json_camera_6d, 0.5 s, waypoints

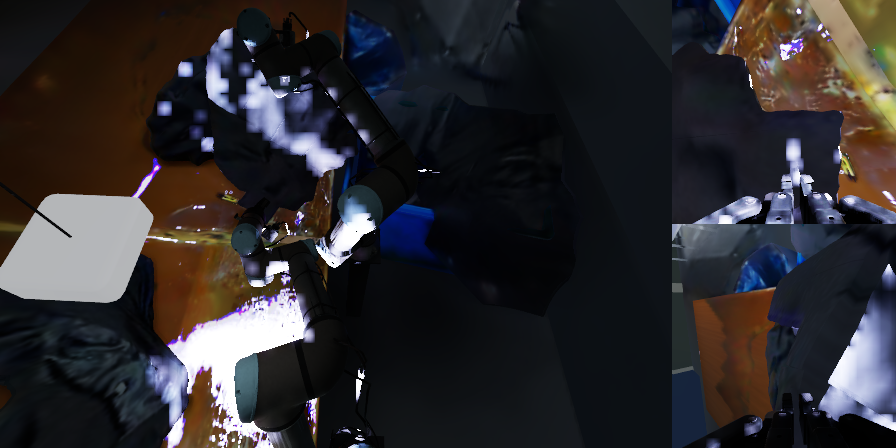R -211 -548 1050, -9 -34 94, -7 94 33, 9. L -278 -60 1216, -10 -34 93, -65 73 20, 9. Camera 1261, 0 -53 -85
{"right": {"position": [-0.211, -0.548, 1.050], "rotation": [0.994, 0.035, 0.105, -0.068, 0.940, 0.333], "gripper": 0.009}, "left": {"position": [-0.278, -0.060, 1.216], "rotation": [0.749, 0.592, 0.297, -0.655, 0.730, 0.197], "gripper": 0.009}}

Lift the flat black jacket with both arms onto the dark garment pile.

{"right": {"position": [-0.210, -0.553, 1.049], "rotation": [0.994, 0.029, 0.101, -0.064, 0.929, 0.364], "gripper": 0.000}, "left": {"position": [-0.274, -0.065, 1.230], "rotation": [0.757, 0.584, 0.293, -0.649, 0.727, 0.226], "gripper": 0.000}}
